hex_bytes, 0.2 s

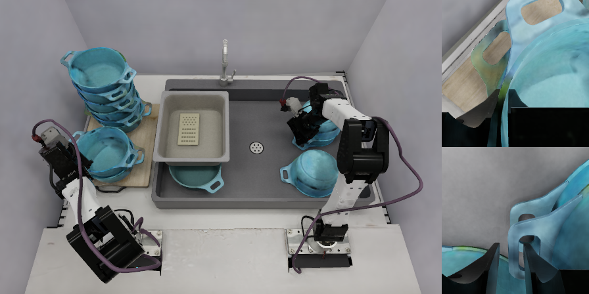R 319 919 559, -26 94 20, 69 4 73, 22. L -458 847 430, -44 58 69, 75 -19 64, 9. Camera 975, 1 87 50, 100 -2 0

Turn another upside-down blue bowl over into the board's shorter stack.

8028007FC800800800C2F7CA7F8823800800800FFF
